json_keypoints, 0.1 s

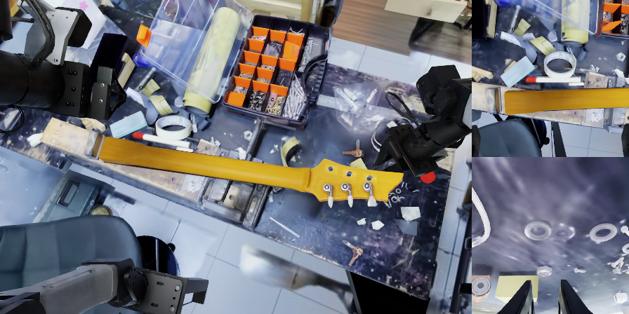R 339 -151 29, -23 38 -90, -85 -53 -1, 20. L 278 350 314, 45 -2 -89, -2 -100 1, 98. Camera 70 40 721, 32 16 -93, 20 -97 -10
{"right": {"points": [366.0, -196.9, 136.7, 355.7, -140.8, 29.3, 322.0, -161.9, 28.9]}, "left": {"points": [224.4, 352.3, 420.9, 276.6, 291.2, 314.0, 279.3, 409.2, 313.0]}}

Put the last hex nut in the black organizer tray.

{"right": {"points": [363.6, -188.1, 122.5, 352.8, -132.8, 14.6, 318.7, -154.8, 14.4]}, "left": {"points": [224.4, 352.2, 420.9, 276.5, 291.0, 314.0, 279.3, 409.2, 313.1]}}
